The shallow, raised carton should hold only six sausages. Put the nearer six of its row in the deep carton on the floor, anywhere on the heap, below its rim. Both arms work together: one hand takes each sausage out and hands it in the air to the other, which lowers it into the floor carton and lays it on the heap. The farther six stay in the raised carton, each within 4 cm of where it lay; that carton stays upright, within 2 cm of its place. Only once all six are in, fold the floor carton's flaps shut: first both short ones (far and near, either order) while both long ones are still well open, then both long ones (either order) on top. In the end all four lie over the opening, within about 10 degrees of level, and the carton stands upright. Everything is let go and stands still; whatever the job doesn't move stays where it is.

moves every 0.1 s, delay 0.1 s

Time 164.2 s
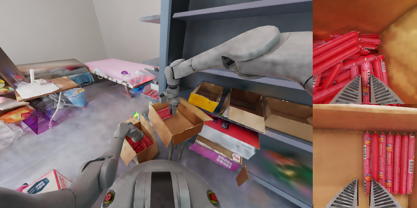C536 R532629392510599504461500592025e570518319 L462708392509592539579470553015e440597280 E500536

R502505500
R502505500e495497500
R502505500e495497500
R499502501
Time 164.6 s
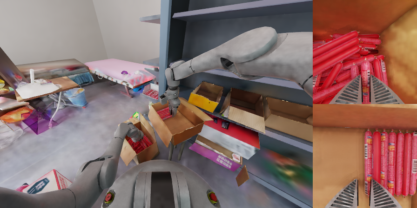C536 R532631392511599504461500592025e570518319 L462708392509592539579470553015e440597280 E500536

R500503500
R500504500
R500505499
R501506499
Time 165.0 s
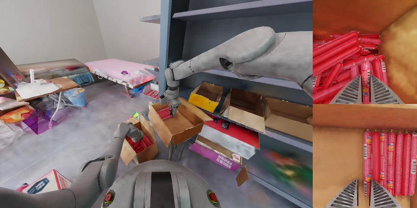C536 R532632392511599505461500592025e570518319 L462708392509592539579470553015e440597280 E500536

R501506499
R500500500
hold
hold
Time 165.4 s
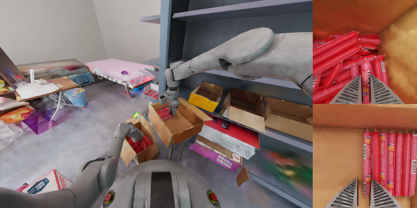C536 R532632392511599505461500592025e569519319 L462708393509592539579470553015e440597280 E500536

hold
hold
R502502497 L500499499500500500515
R503502494 L500498499500500500515
R504502492 L498485495503500499511
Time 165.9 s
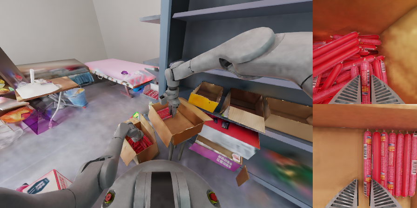C536 R532632392510599505460500592025e570518319 L462708393508591540579470553027e440598278 E500536

R506501490 L496472491505499499500
R506501491 L498479488504499499500
R503502497 L499479487504500498500
R500502503 L497472488506499498500
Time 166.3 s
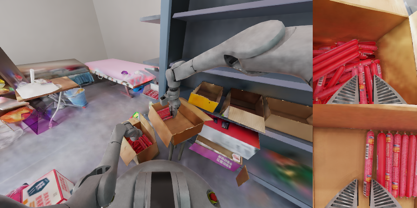C536 R533632390510599505460500592025e572516319 L459697391509588546578465552029e441603268 E500536

R500502504 L497478489505499499500
R500505501 L499479488504500499500
R502509500 L497472488505500499500
R502508500 L497477490504499499500
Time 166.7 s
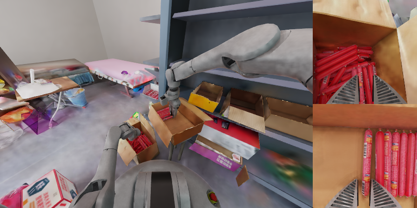C536 R533633390510599504461500592025e571517319 L457685389508584554577461550029e442606258 E500536

R502505501 L497478490505499499500
R501503501 L496471491507499498500
R501502501 L497477492505499498500
R501502501 L497476493506499499500
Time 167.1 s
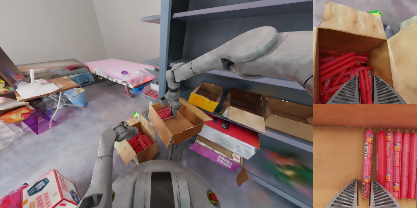C536 R533634390510599504461500592025e571518319 L455674386508579560575456548029e443608249 E500536

R502502501 L496469495509499499500
R502502501e498496500 L497476496508499498500
R501502501500499500485e497495500 L495476497508498498505
R501501502500499500485 L493469500511498499505
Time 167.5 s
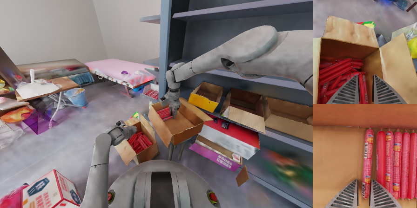C536 R533634390510599504460501592017e571517319 L453663385507572569574450545030e444609242 E500536

R500500500500500500492 L500500500500500500500 B500500500
R500500500500500500494 L500500500500500500500
R500500499500500500494 L502492503
R500500500500500500495 L501492501
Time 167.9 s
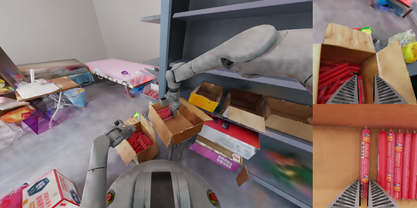C536 R533634390510599504460501592015e570517319 L452660386507569572573448544032e444609240 E500536

R500500500500500500504
hold
hold
R501497501 L497485500506499499500
R502494501 L493470501512498498500
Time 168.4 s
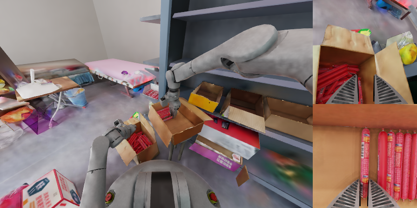C536 R533634390510599504460501592015e571517319 L452658386507567574573446542032e444609238 E500536

R501494500 L490473498511497499500
R503485501 L490475499510497500505
R505476502 L490471503512497499505
R504466502500505504500 L489468504513497499505e491496479
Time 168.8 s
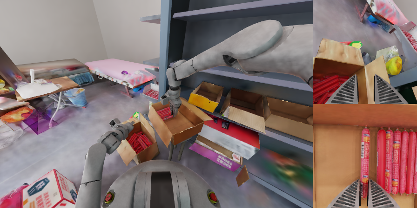C536 R535628391511599504460501592015e573513318 L449643388505552585570437534036e442608228 E500536

R501461501500509509500 L489469504513496499500e492496481
R501453502500511511500 L488469504514496499500
R501449502501512510500 L488469504514497499500
R500449502501511510500 L489469503513497499505
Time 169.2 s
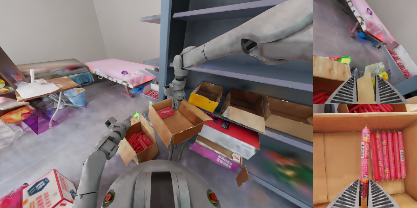C536 R535614391500600503471497596015e578506315 L445631389502536593567431525038e441607222 E500536

R500451500500510510500 L490468504513496499505
R501471501500507506500 L494481502508498499500
R500489501500503502500 L497497500
R498499499 L499503499
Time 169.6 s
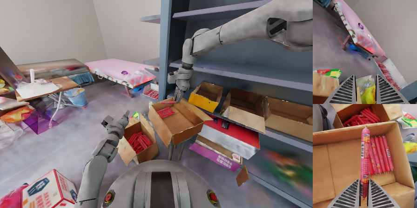C536 R536599391491599504482494598015e584500312 L442620391499522597566427517041e442607219 E500536

R498499498 L499502500
R498499499
R498499499
hold
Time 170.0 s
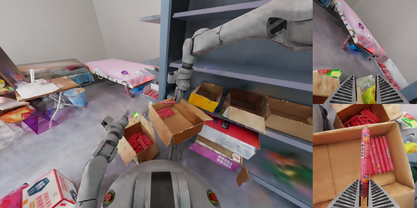C536 R535599391490599504482494598015e584500312 L442621390499523597566427518041e442607219 E500536

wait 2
R485500500500503503500 L501497500
R469500501500507506500 L500494501
R466502501501508507500 L500494501
R467503501500508507500 L500494501499499501500
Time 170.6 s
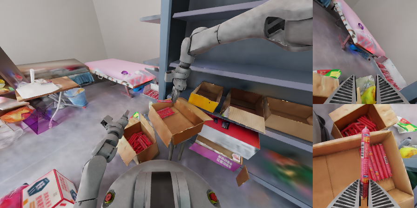C536 R527598391485599505489493599015e583500312 L442619391499522597566427517041e442607219 E500536

R466502500500508507500 L500493500
R467502502500508506500 L501493501e495500502
R467503501500507506500 L501494501e494500502
R465503502500508507500 L500492501
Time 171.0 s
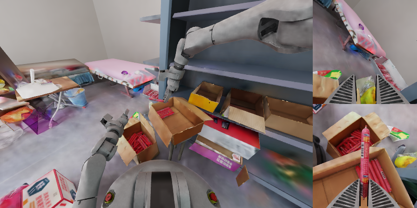C536 R511598392474596508502492600015e579502314 L441617391499524597566427519041e441607220 E500536

R467504501500508507500 L499491501
R468507501500508506500e495517507 L500492501
R466510501500507506500e494520507 L500493501
R471514501499507506500 L500493501
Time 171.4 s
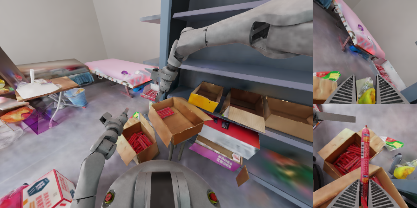C536 R496598393465593512514492599015e576506316 L441614391498523597566427518041e440607220 E500536

R470516500499507506500 L500493501
R469518502500507506500 L500493501
R471519502500506505500 L500493501
R472522502500506504500 L500493501
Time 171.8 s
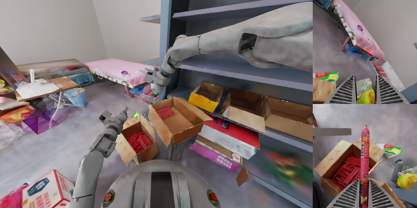C536 R484603393458590516524494597015e573513318 L441611392498523597566427518041e440607221 E500536

R471524502500506505500 L500493501
R472525501499505505500e489529505 L500493501
R472525502500505504500e487531504 L500493500
R473528502500506504500 L500493500
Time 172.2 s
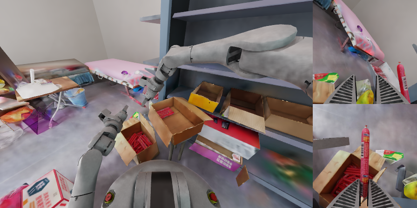C536 R472610395453586520532496595015e568522320 L441608392498523597566427518041e440607223 E500536

R474528500499505504500 L500493501
R472526501499505505500 L500497506
R468524502500505505500 L500501511
R470524501500505505500 L500505513
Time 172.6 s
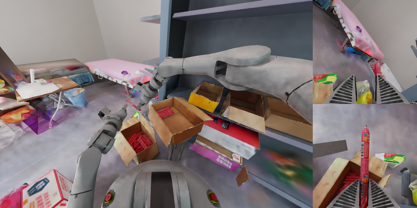C536 R461619396450583523540498592015e563531320 L441607394498523597566427518041e440608226 E500536

R482515500500503503500 L500506522
R493507500 L499507530
R498501501 L500503527500499501489
R498500501 L499500519500499501489
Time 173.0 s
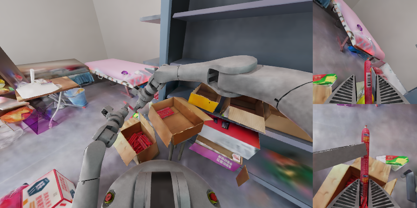C536 R457623396449582524542500591015e560536320 L441610402499524597566427519039e440608232 E500536

L498500511500499500473
L498501507500499500480
L498501503500500501492
L497501501500500501494
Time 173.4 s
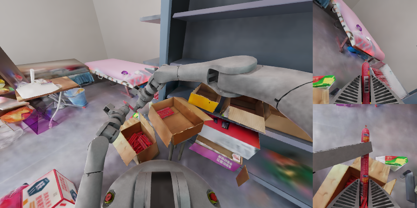C536 R457623396449582525543499591015e560536320 L441609406499523597566427519016e440609237 E500536

R499500498500499500515 L497501500500499501494
R500499498500499500515 L498502500499499500494
R506491495500500500512 L499513490497500501504
R512482495 L502523480496501501500
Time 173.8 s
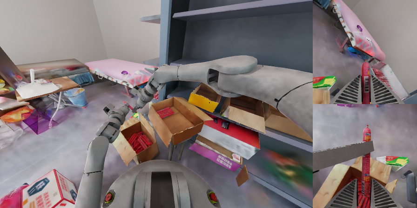C536 R457622395448582524542500591028e562535320 L441611405498524597566428520016e439609235 E500536

R516479496 L502529475495501501490
R518478496e520492500 L503532479491502501490
R520477494e521492499 L504535483487503502504
R520485495 L505528488488503502500
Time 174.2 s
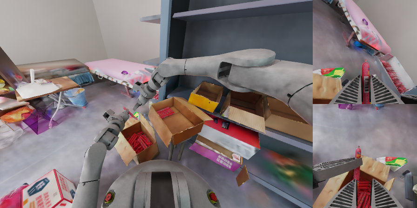C536 R462613392448582524542500591029e569531320 L441624397499536593568432527016e439608231 E500536

R521485494500500498500 L505526489489503502500
R522482492 L505530488487503502490
R520485494501499499500 L504525490489503502490
R522487493501499498500 L505525490489503502504
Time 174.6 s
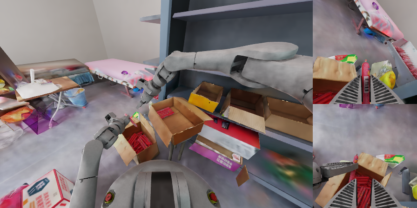C536 R469607388448582524541499591029e577527319 L443635392502551586571438535016e438608233 E500536

R526488490 L505531488487503502500
R523490492501499498500e519497495 L505526490489502502500
R523491493 L505525491489502502500
R526493489500499497500 L507531489487503501490
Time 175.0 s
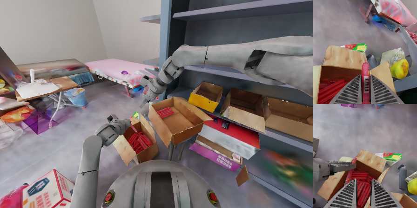C536 R476603385449583524540498592029e583524317 L444646388502563578573446542016e438608238 E500536

R524494491500499497500 L506527492489503501490
R522491492501499498500 L506527494490503501504e514501518
R524492490501499498500 L507532493489503502500e515500520
R525492491501499497500 L511533493488503501500
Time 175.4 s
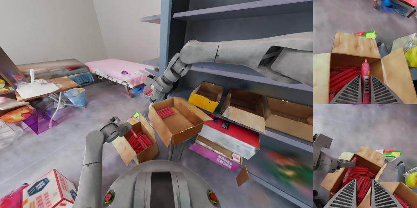C536 R484600381451584523538496593029e590522315 L445658385503574567576455547016e440608244 E500536

R524492491501499497500 L510533496489502501500
R525493491 L509534499490502501500
R525493491501499497500e517498491 L509534499491503502500
R526493491501499497500 L509534501492502502500
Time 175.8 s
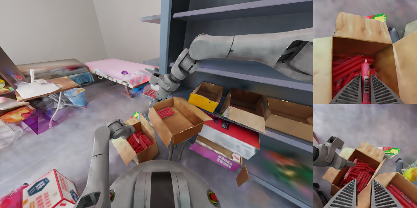C536 R493596376453585524536494593029e598519311 L449675383504584553578464551016e442608253 E500536

R525492490 L508535503493502502500
R525493491500499498500 L508533505494501501500
R524491491501499497500 L507533506494501501500e504494523
R524492491501499497500 L508533508494501501500e505493525
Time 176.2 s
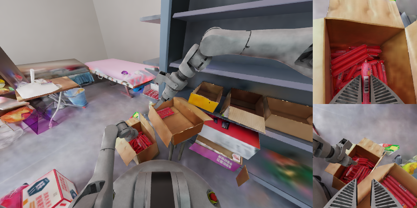C536 R501592372455586523534493594029e604518307 L452690383503590544580471553016e442606261 E500536

R523493491 L512529508495501500500
R517496495 L507517507
R515497496500500498500 L504514505498500501500
R514498496e507490493 L503515504497500501500
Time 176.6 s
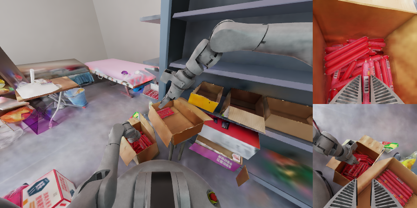C536 R507590369456587523533492594029e608516303 L456698385503592540580474553016e443604268 E500536

R513498496501500498500e507490492 L504514505
R508493498 L502511506499501501500
R507496498 L501509504498501501500
R507499498 L500507503
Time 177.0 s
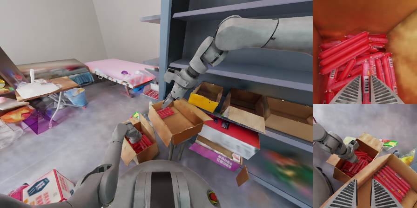C536 R511588367457587523533491594029e611514301 L458705385503593536581477554016e442601273 E500536

R506500498500499499500 L500505504
R506500499 L500505503
R506500499 L499504503499500501500
R506500499e502492496 L499504502
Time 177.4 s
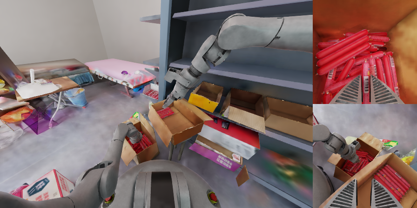C536 R512588366457587523532491594029e612513300 L458707386503594535581477554016e442600275 E500536

R506500499e502491496 L500504503
R502496500 L500503502
L499501502
L498500502
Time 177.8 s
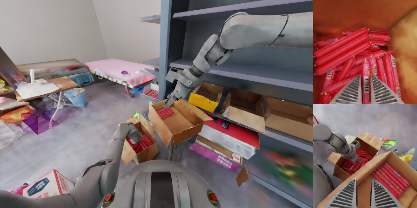C536 R514587366458588523532490594029e612511298 L458708386503594535581478554016e442599277 E500536

L498499502
L499499502
hold
hold
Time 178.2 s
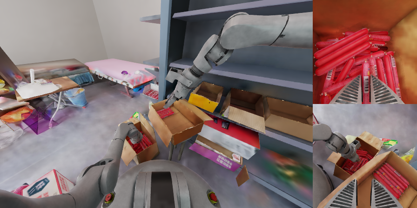C536 R514588366458588523532491594029e613511298 L458708387503594535581478554016e442599277 E500536

hold
hold
L500499499499500500515
L500498499499500500515
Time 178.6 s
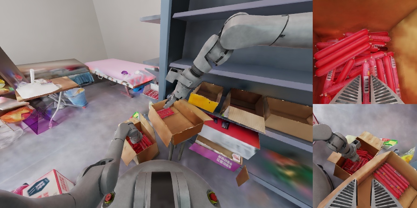C536 R514588366458588523532491594029e613511298 L458708387502594535581478554019e442600275 E500536

L497477492505499499511
L495456486511498498500
L494451477512498497500
L494452475511498497500
